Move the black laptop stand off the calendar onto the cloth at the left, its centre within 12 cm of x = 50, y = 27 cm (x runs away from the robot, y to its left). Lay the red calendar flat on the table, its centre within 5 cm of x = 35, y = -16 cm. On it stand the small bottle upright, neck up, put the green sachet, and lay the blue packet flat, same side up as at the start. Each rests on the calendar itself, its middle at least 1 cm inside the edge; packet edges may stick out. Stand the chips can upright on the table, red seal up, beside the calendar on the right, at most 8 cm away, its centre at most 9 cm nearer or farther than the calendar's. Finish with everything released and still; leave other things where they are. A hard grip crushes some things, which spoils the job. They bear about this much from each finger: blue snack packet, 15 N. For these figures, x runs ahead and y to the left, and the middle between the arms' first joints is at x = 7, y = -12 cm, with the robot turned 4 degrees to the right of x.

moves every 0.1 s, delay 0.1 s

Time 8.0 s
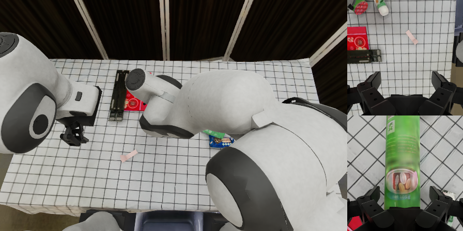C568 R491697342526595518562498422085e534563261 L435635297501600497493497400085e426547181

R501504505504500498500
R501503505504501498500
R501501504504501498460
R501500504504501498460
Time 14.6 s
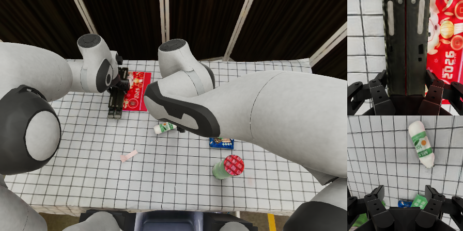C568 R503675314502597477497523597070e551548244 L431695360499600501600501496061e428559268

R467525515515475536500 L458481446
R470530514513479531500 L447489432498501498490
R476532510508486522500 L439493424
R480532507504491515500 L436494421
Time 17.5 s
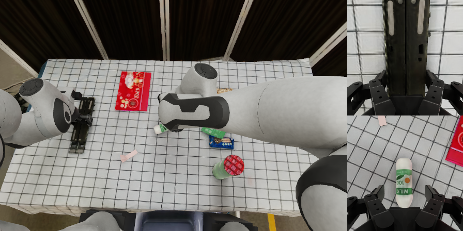C568 R492689320468594489466500594070e558553253 L394704322500600500600500495061e417551256

L500499497
R500502499 L500499497
R500502499 L500499498
R499503499
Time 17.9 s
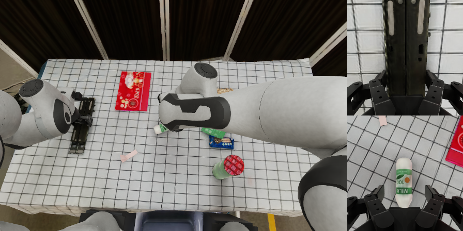C568 R492689320468594489465499594070e558553253 L395704322500600500600500495061e417551256

R499502499
R498502500
R499501501
R499501501
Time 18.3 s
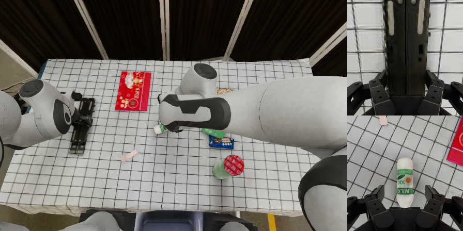C568 R492689319469594488466500594070e558553253 L395704321500600500600500495061e417551256

hold
R499500502
R499500502
R499500502
R498509502 L500499500499500500524
R496518501 L500499500499500500524
R495527500 L500498501500500500524
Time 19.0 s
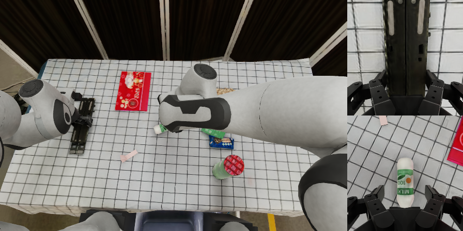C568 R492691319468594489466500594070e559555254 L395704321500600500600500495068e417551256

R495533499 L500498502500500500517
R495529499 L500486502500500501509
R495524500 L500475501
R496516502 L501466503500501501500
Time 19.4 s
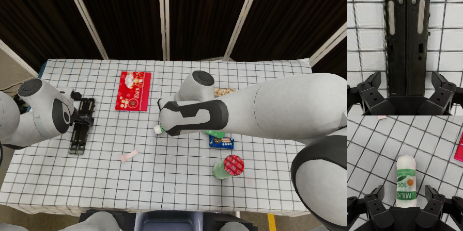C568 R491699318468594488466500594070e560558259 L394702321501600499600499495085e418550253

R497511504 L502460503501502501500
R498507505 L505463508501509501500
R499505505 L509469512500515501500
R499503504501500499460 L516481522500528501500
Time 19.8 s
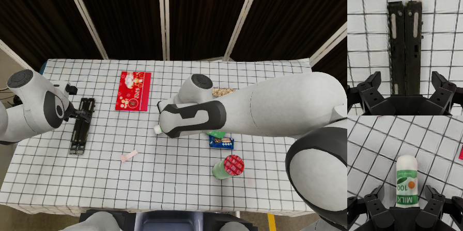C568 R490701318467594488466500594070e560560261 L396691323501600500600499491085e420546247

R500502504501500499460 L521491533500539501500
R500502504501500499460 L528499546500551501500
R500502503501500499460 L532504555499559502500
R500501503501500499460 L534508562499564502500
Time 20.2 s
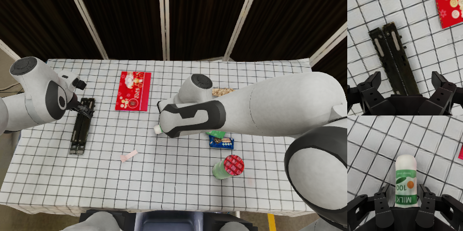C568 R491701318468594488466500594040e559560262 L404685332501600501586500449085e422546247

R499501501500500500460 L535512566499566502500
R500490500500500500464 L534513567499567501500
R501480500500500500464 L534514568499567501500
R503465499499501499464 L533514568499567501500
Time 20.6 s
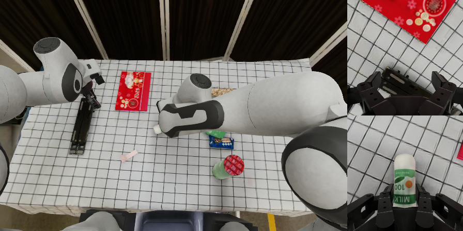C568 R490701319468594489466500594035e559560261 L414685346500600501544501410085e423549254

R505451498499502498490 L533514569499567501500
R515444495496506492490 L533514570499567500500
R525443492494509486490 L533514570499567500500
R540453489491516476490 L533514571499566500500
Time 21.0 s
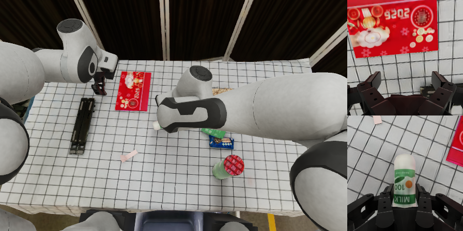C568 R492690321472595488469503595035e557555254 L427684365500600500469500405085e422557266

R550463487488521469490 L533515571499566500500
R561473486486525461490 L534515571499565499500
R566479487485528457490 L534516571500565499500
R567481488484530455490 L530516566500558499500
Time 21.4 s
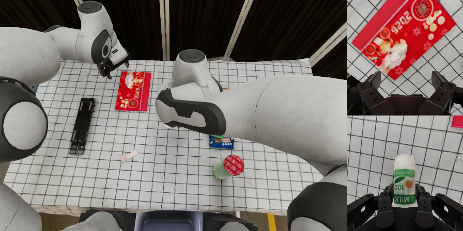C568 R505682318498598480492519598035e552550247 L437684379499600500421499439085e422566275

R567482490484531454490 L526517560500551499500
R565484492483532454490 L521521551500542499500
R563486493483532455490 L518524545500536499500
R561489494482533455490 L513534533500525499500
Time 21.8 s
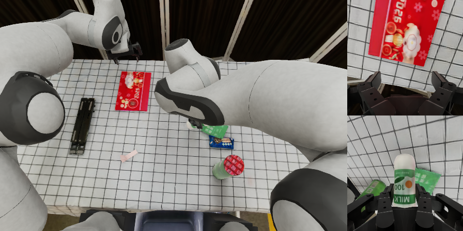C568 R529676314537583458539527588035e550554253 L445685393500600500401499489085e422578284

R560489494482533455490 L508542524500516499500
R556489495482531457490 L504545515500509499500
R552489496482529459490 L502544509500505500500
R540489497485524467490 L501539506501504500500
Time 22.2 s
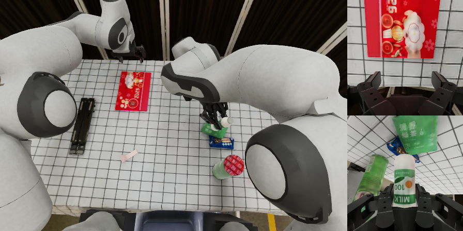C568 R549673311551554433575512566035e549566266 L447694395500600497400500501085e422585289

R530489499487520474490 L501535505503503500500
R514490500491512484490 L501529507503502500500
R503489501494507492490 L500526507503502500500
R496488500496503497490 L500523507503502500500
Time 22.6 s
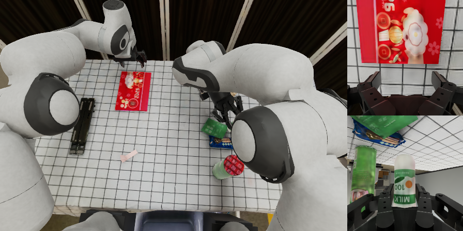C568 R558674311549537421585498552035e549575275 L447700395501600497400501502085e422589290

R493487498496501500490 L500521507503502500500
R494487497496501501490 L501520507503502500500
R496488496496501501490 L501519507503502501500
R497491496496501501490 L501517508503502501500
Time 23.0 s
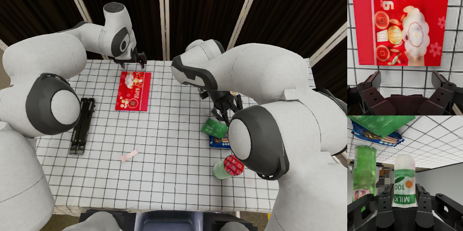C568 R557672312549535421585497552035e548577276 L447701395501600497400501502085e422589290

R498495497497501502490 L501516508503502501500
R498498497498501503490 L501515508503502500500
R498500498499501503490 L500514508503502500500
R498501498 L500514508503502500500
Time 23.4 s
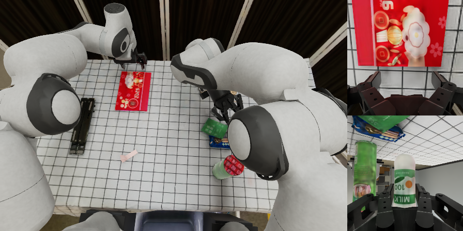C568 R557670311549534420586499552035e548577276 L447702395500600497400500503085e422590291

L500513507
L501510505
L501505504
L500500504
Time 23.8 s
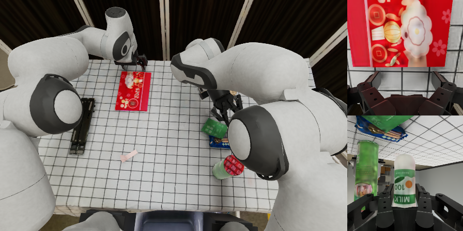C568 R556670311548534419586500551035e548577276 L447706396501600499400501504085e422592291

L500497503
L500496502
L500498500
L500499498
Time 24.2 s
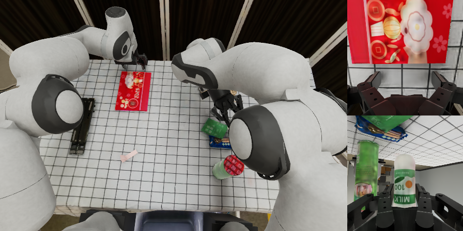C568 R557670311548534419586500551035e548577276 L447705397501600500400501504085e422593292

L500500497
L499500497
L499500497
L499500497
L499500497
L500500498
hold
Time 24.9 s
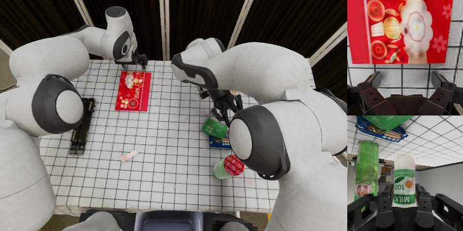C568 R556670311548534419586500551035e548577276 L447706397500600500400500504085e422593292

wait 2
L500500494
L499500489500499500500
L498500484500497500500
L497500480501496500500
L496497478501494500500
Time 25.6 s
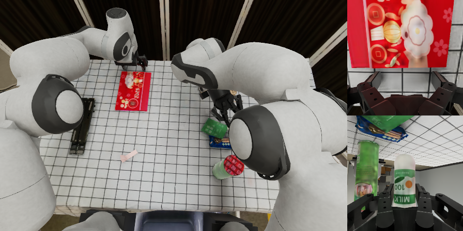C568 R556670311548534419586500551035e548577276 L447707395500600499400500504085e422592291

L495496474501492500500
L495496473501491500500
L495496472501490500500
L495496471501490500500
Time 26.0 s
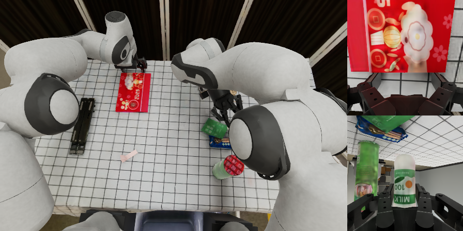C568 R556671311548534419586500551035e548577276 L446707391500600499400500499085e421588290

L496496470501490499500
L497496470501490499500
L498496470500490499500
L498496469500489499500
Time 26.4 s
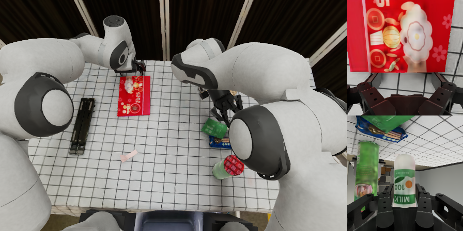C568 R556671311548534419586500551035e548577276 L445707386499600499400499492085e421583287

L499496469500489499500
L499496469501490499500
L500496469501490498500
L500496469501490498500
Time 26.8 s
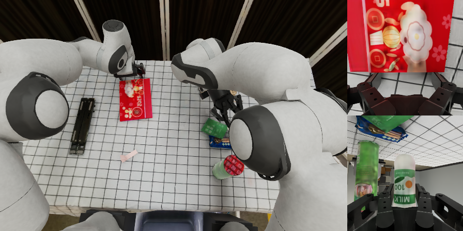C568 R556670311548534419586500551035e548577275 L445707381499600499401499486085e421580285

L501496469500490498500
L501496469500490498500
L501496470500490498500
L502496470501490499500
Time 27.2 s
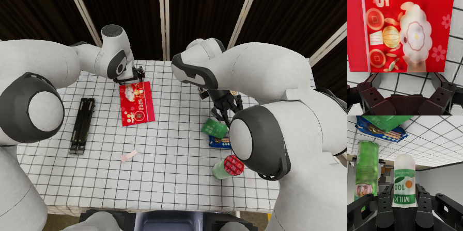C568 R556670311548534419586500551035e548577275 L445707376499600499402499480085e421576283

L502496470501490499500
L503496470501490499500
L503496470501490499500
L504496470501490499500
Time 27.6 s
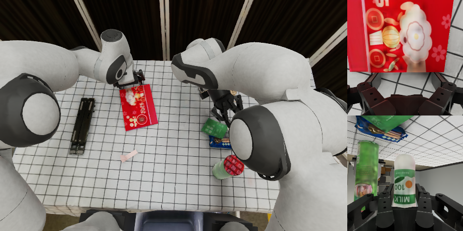C568 R556670311548534419586500551035e548577275 L445707371499600499404499474085e421573281

L504496470501490499500
L505496470501490499500
L505496470501490499500
L506496471501490499500
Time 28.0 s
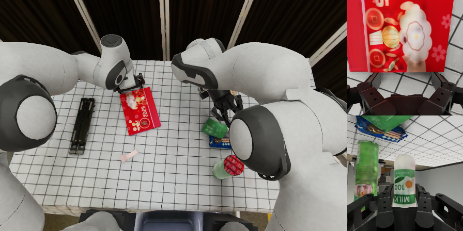C568 R556670311548534419586500551035e548577275 L446707365499600499406499467085e422569278

L506496471501491499500
L507496471501491499500
L507496471501491499500
L507496471501491499500
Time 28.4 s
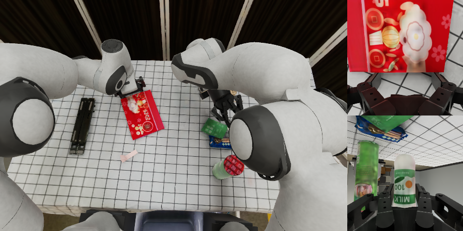C568 R556670311548534419586500551035e548577275 L447707359499600499408499461085e423567276

L507496472501491499500
L508496472501491499500
L508496472501491499500
L508496472501491499500
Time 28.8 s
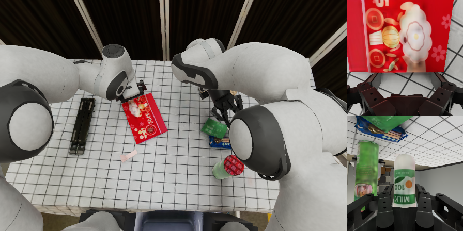C568 R556670311548534419586500551035e548577275 L449707354499600499410499457085e424564274

L508496472501491499500
L508496472501491499500
L509496473501491499500
L509496473501491499500
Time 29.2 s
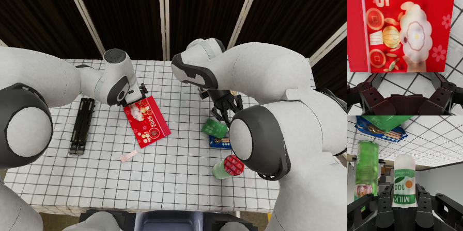C568 R556670311548534419586500551035e548577275 L451707349499600499412499452085e425562272

L510496473501491499500
L510496473501491499500
L510496473501492499500
L510496473501492498500
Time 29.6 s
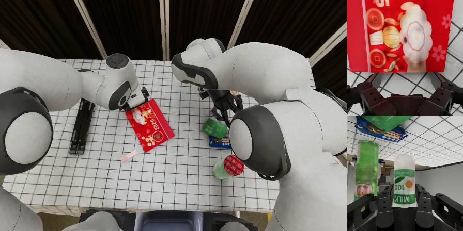C568 R556670311548534419586500551035e548577275 L453707345499600499415498448085e427561270

L510496474501492498500
L510496474501492499500
L511496474502493499500
L509496479502494499500
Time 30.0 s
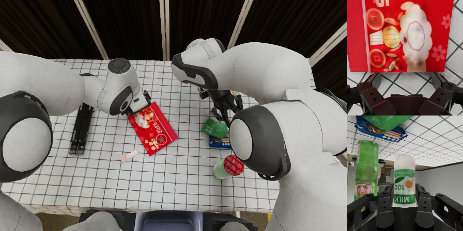C568 R556670311548534419586500551035e548577275 L455707340499600498417499445085e428559268

L506496483502495499500
L502496488501496499500
L501496491501496499500
L500496492501496499500
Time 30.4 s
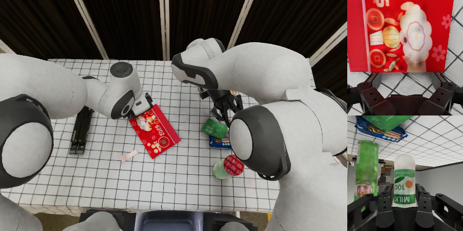C568 R556670311548534419586500551035e548577275 L457707337499600499417499444085e429558267

L500496492501496499500
L501496493501497499500
L501496495
L501497497
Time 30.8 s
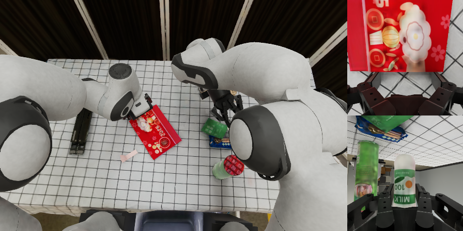C568 R556670311548534419586500551035e548577275 L457706336500600499419500441085e429557266

L501498500
hold
L501500502
L500501502
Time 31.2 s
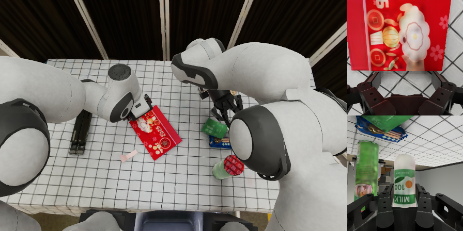C568 R556670311548534419586500551035e548577275 L457705335500600500419500441085e430556265

L500501502
L500501502
L500501502
L500501502
L500501502
L500501502
L500501502
L500501502
L500501502
L500501502
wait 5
L503502496
L507502492
L510501488500501500500
L513500485
L514500481
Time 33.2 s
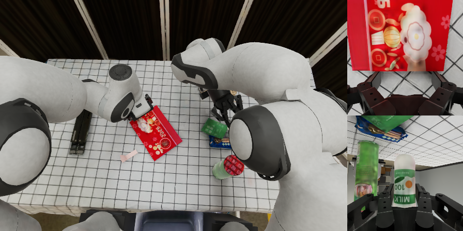C568 R556670311548534419586500551035e548577275 L458706335500600499419500441085e430556265

L515500478
L514499477
L513497476
L512496476
